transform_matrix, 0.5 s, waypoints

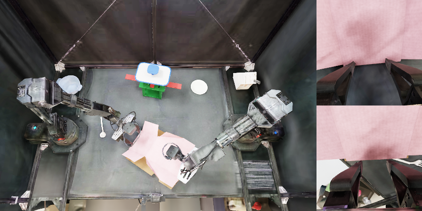R -198 -144 96, -3 1 -100, 83 -56 -3, 44. L -26 110 19, -37 -55 -75, -83 56 0, 58. Camera -308 4 1033, 42 -2 -91, -2 -100 1
right matrix: 0.560 0.828 -0.027 -0.198 0.828 -0.560 0.006 -0.144 -0.011 -0.026 -1.000 0.096; gripper: 0.044
left matrix: -0.419 -0.828 -0.373 -0.026 -0.623 0.561 -0.545 0.110 0.661 0.003 -0.751 0.019; gripper: 0.058

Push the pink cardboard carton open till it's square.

right matrix: 0.562 0.827 -0.010 -0.167 0.827 -0.562 -0.010 -0.103 -0.014 -0.002 -1.000 0.116
left matrix: -0.425 -0.824 -0.374 -0.027 -0.618 0.566 -0.545 0.108 0.661 0.000 -0.750 0.019
